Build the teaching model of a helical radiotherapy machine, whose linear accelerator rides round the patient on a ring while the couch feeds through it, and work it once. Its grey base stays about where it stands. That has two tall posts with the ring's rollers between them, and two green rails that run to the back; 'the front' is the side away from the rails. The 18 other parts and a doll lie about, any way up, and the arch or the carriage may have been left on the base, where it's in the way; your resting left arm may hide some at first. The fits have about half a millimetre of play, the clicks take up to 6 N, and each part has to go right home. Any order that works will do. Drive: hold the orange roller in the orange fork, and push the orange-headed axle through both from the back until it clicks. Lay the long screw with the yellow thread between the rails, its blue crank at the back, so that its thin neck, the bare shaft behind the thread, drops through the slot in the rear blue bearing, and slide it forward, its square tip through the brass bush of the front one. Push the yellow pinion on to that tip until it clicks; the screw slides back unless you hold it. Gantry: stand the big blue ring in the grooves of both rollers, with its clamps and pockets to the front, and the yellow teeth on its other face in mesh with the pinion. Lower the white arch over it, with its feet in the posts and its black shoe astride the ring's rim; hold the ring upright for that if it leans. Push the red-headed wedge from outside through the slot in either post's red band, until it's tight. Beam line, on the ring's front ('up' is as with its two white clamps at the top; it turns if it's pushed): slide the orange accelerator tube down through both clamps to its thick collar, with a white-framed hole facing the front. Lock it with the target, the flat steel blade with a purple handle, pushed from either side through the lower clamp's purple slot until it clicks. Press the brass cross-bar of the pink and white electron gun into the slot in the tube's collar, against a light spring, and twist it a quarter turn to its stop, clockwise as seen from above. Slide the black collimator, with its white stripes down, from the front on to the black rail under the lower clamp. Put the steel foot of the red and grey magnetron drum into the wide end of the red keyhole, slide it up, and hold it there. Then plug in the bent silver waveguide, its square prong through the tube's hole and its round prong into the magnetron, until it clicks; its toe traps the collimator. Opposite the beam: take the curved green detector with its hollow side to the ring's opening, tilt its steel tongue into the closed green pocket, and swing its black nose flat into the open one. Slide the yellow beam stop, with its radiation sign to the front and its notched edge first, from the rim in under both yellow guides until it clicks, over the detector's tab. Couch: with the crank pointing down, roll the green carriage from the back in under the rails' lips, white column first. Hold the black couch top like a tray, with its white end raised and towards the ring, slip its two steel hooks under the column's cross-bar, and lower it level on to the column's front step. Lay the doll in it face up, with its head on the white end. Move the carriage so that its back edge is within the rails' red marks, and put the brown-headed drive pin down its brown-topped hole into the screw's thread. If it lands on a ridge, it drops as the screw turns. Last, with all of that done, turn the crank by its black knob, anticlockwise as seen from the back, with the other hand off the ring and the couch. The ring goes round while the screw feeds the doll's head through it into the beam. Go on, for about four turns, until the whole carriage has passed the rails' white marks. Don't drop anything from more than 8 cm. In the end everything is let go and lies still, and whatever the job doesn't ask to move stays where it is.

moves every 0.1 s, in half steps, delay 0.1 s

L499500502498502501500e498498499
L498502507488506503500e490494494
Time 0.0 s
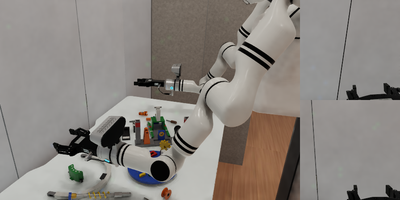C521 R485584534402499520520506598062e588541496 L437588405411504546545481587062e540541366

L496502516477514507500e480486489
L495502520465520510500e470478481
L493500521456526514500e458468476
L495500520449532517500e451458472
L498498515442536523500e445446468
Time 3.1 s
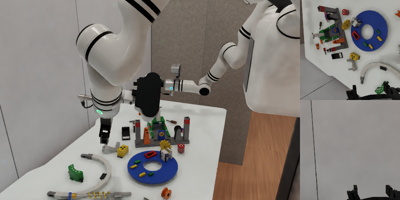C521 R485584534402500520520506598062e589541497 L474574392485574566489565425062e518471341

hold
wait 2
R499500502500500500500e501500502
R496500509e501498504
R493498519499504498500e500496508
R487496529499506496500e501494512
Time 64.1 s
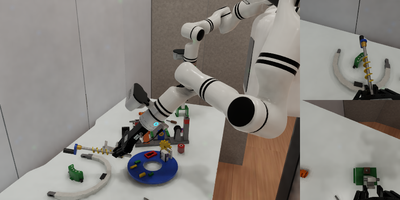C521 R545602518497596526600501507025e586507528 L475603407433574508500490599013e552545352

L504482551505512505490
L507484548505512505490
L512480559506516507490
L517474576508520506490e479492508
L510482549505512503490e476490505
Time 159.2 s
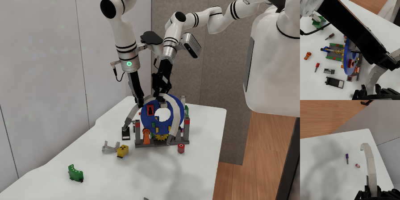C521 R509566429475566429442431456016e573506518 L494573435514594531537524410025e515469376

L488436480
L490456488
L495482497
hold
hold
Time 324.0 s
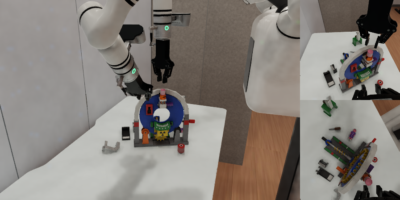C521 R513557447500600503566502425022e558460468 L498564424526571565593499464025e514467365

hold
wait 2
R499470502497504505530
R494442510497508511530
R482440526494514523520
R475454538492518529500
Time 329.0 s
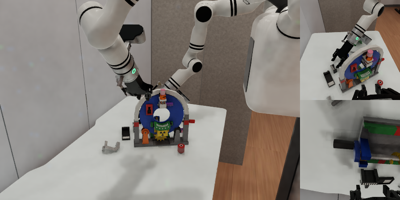C521 R489614485429570487518500402051e554501487 L498564424526571565593499464025e514467365

R486518496
R488514495
R490514494
R490510494
R495506497500500500460
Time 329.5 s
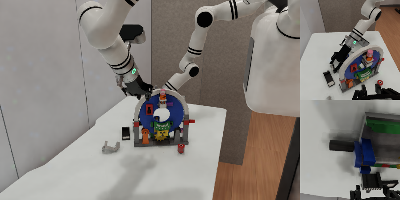C521 R485618484429570488518500402051e555506487 L498564424526571565593499464025e514467365

R499502498500500500460
R501502498500500500461
R501502498500500500462
R501502498500500500462
R501482498
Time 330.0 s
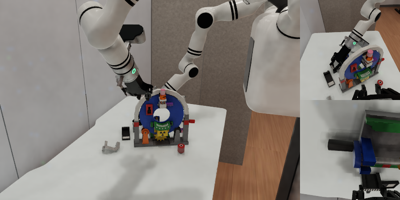C521 R485618484429569488517500402039e555505486 L498564424526571565593499464025e514467365

R502462499
R494436502
R488420503
R490446501
R490474501
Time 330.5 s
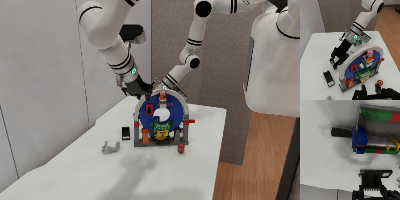C521 R486608484430570488518500402039e553496485 L498564424526571565593499464025e514467365

R498496499
hold
R498496499
R498496499
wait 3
R510488520493514496490
R520476540487528491490
R523474552487534491490
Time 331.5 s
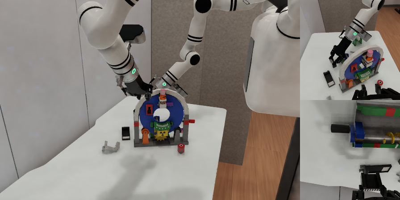C521 R487605486430571489511496401039e552492486 L498564424526571565593499464025e514467365

R521476546485534492490
R525482539483534490490
R523484537483532490490
R523486531481532491490
R524486526481532491490
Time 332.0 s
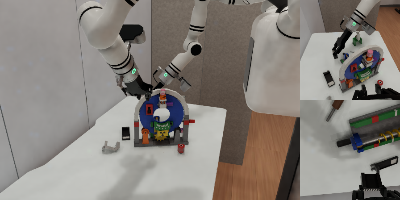C521 R493600495435576498481481404039e554483491 L498564424526571565593499464025e514467365

R524486520479530491490
R523484514479530491490
R524484512476530490490
R524484504476528490490
R521480502477526492490
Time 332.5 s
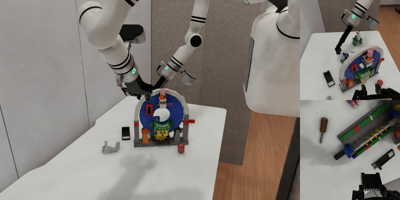C521 R499596497441581499455466418039e558475499 L498564424526571565593499464025e514467365

R524480495474526491490
R518476491473526491490
R518474491473526491490
R517468485473524493490
R515464479471524494490
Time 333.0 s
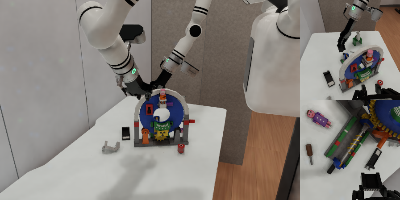C521 R503590493446584491436452440039e565469508 L498564424526571565593499464025e514467365

R509458473469522494490
R509454473469522492490
R508448471467520493490
R507442467467518495490
R507436467467518495490
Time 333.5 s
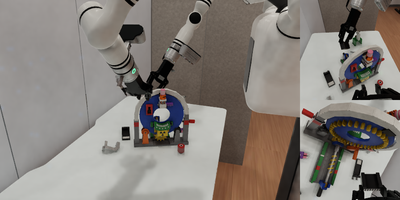C521 R504576482447581475425441471039e576465519 L498564424526571565593499464025e514467365

R505430459465516495490
R504422455464512498490
R506420457464512498490
R509422458466510497490
R506424457468506499490
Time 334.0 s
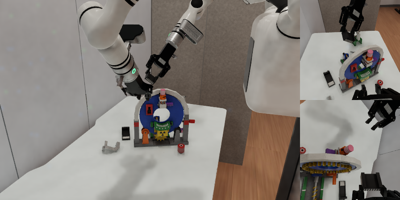C521 R504556469445571457422437496039e587464526 L498564424526571565593499464025e514467365

R508438460475504499490
R507452467479502498490
R506468471483500499490
R505482482489502499490
R504496493
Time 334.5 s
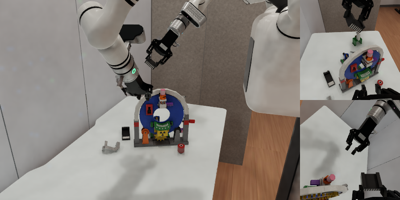C521 R505542459444561444423437510040e592465529 L498564424526571565593499464025e514467365

R501498496
hold
hold
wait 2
L499476496509502504529
L498450492519502507529
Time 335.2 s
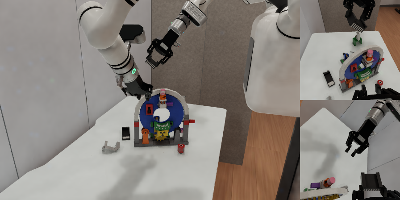C521 R505542458444561444423438510040e593465529 L499562424526570566593501462034e515467363

L498446499529500513519
L500454508533500516500
L503466512533498514500
L504470513533498516500
L507472519532496516500
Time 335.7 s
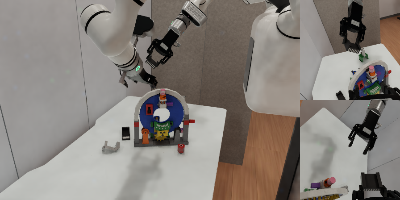C521 R505542458444561444422438510040e593465529 L499551427520553582590522463052e516466354

L510474520532496516500
L510474522532496518500
L510478522532494516500
L510482526530492517500
L511486530530492517500
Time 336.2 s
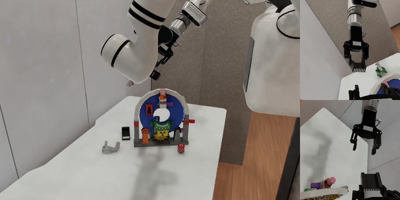C521 R505542458444561444422438510040e593465529 L502543434511530595584549475052e516472345

L509494518516496506500
L509500516511496503500e493522506
L504496522513496509500
L510496526512498505500
L506498521509498504500
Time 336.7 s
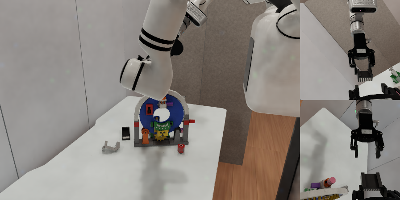C521 R505542458444561444422438511040e593465529 L503541440505516599579560487052e515479344

L504500513507498502500
L503502512
L502502514
L502502516
L502502516
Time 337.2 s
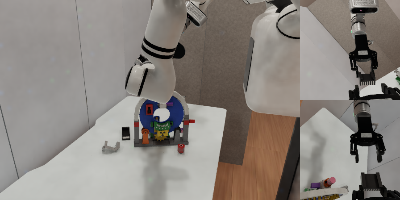C521 R505542458444561444422438511040e593465529 L503541444503512599578562490052e515482345

L503500512
L504500505
hold
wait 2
L501504518
L502508529496500501500
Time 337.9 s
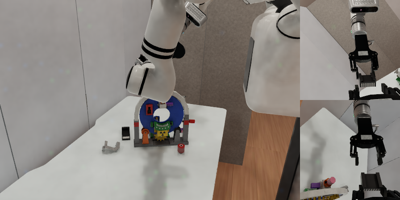C521 R505542458444561444422438511040e593465529 L504541445503512599578562490052e514483346

L504506530
L503502524
L502502520
L501502518
L500502516
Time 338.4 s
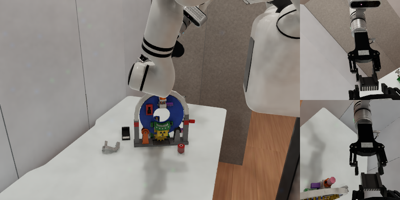C521 R505542458444561444422438511040e593465529 L504542451503514599578562489052e514483349

L501502510
L501502510
L500502515
L500502515
L500500508500500500460
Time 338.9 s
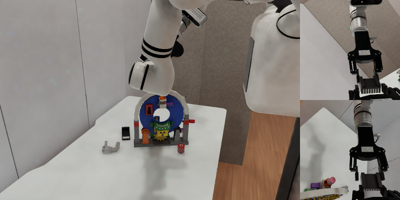C521 R505542458444561444422438511040e593465529 L504543454503514599578562489052e513484351

L501500502500500500460
L501500502500500500460
L501500502500500500461
L501500502500500500461
L500500500500500500461
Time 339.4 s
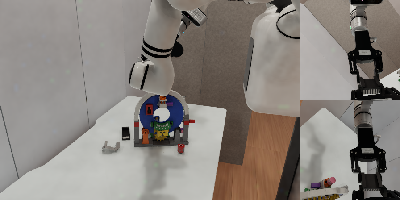C521 R505542458444561444422438511040e593465529 L504543455503514599578562489040e513484351

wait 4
R500500500500500500514
R500500500500500500509
R500500500500500500508
hold
hold
hold
R511490509
R520480519
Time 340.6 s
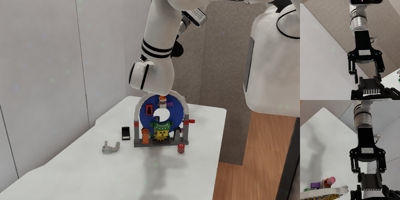C521 R505541458443561444423438511048e594464529 L504543455503514599578562489040e513484351

R532470533
R539464541
R527478530
R511496516
R504502501
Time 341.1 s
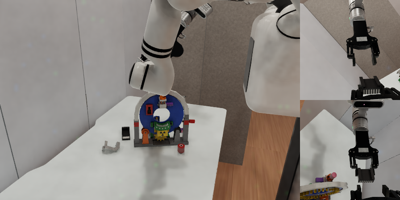C521 R510535465443561444423438511048e603461531 L504543455503514599578562489040e513484351

R504502499
R504502499
R504502499
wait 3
L503496481497498490490
L507492459495494481490
L507518452495492476490
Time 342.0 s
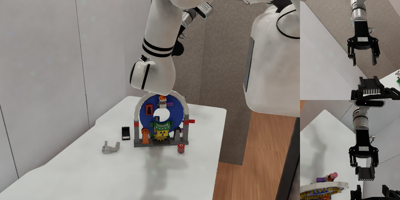C521 R511535465443561444422438511048e603461531 L505543453503515599581557489040e513484350

L510546456495490474490
L512548470494494479490
L514548477497494480490
L514558477497492480490
L517570472495492476490
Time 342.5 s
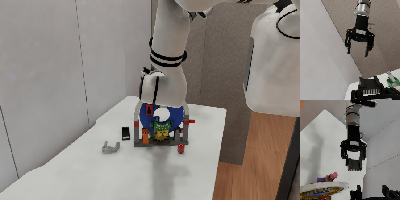C521 R511535465443561444422438511048e603461531 L508554443499519598592539493040e515488346

L518566474497492476490
L518568474495492476490
L520568476496492478490
L517568481498492478490
L518566484497492476490
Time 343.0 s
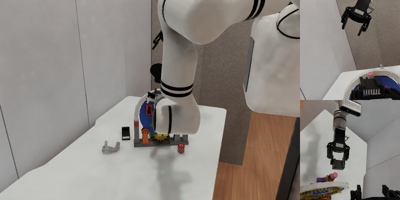C521 R511535465443561444422438511048e603461531 L512570437497522597598520499040e516499345

L517558487497492480490
L512536492499494488490
L508530500498494486490
L505530505498494486490e502520516
L506530507499496488490
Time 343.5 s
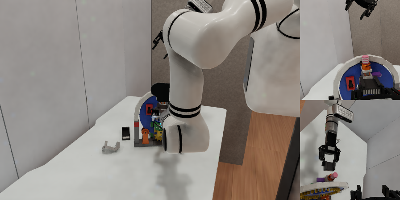C521 R511535465443561444422438511048e603461531 L514580436495525597600507504040e518507345

L507520509499498490490
L506514507500498492490
L502512508
L501508512
L500504515
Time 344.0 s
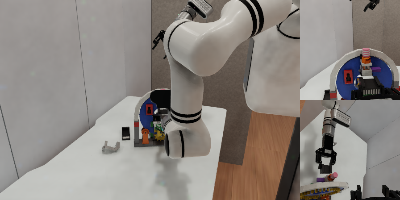C521 R511535465443561444422438511048e603461531 L515584438494526596600500506040e518511348

L500504516499498498490
L499502511
L502500506
hold
hold
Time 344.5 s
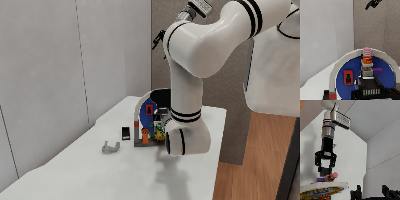C521 R511535465443561444422438511048e603461531 L515585440494526596600499507040e518511349

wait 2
L502502501
L504504501502502499490
L504504501
L504504499
hold
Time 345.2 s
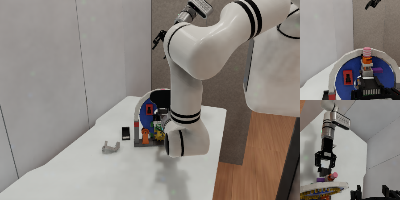C521 R511535465443561444422438511048e603461531 L515585440494525597600499506040e519512349

hold
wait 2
L499500504
L499500511
L499500511
L498498509
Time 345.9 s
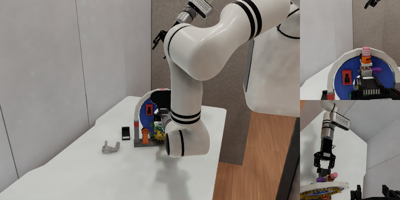C521 R511535465443561444422438511048e603461531 L516585441495525597600498506040e519512350

L498498509
L496498509
L498500509
L498500507
L499500504
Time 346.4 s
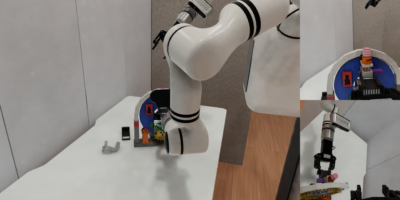C521 R511535465443561444422438511048e603461531 L516585442495525597600498506040e518512350

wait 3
L499500498
L498498494496500499490
L498498494
L497498497
hold
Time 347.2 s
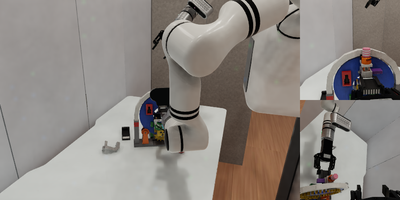C521 R511535465443561444422438511048e603461531 L516585442495527596600498506040e518511351

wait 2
L498498501
L497498503
L499500502
L499500502
hold
L499498502
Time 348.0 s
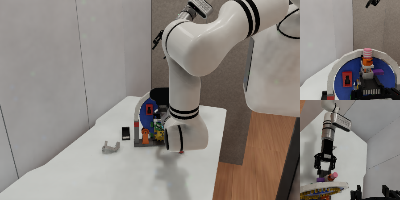C521 R511535465443561444422438511048e603461531 L515585442495527596600498506040e518511351

hold
L501498502
hold
L502498501
hold
L502500501
L502502501
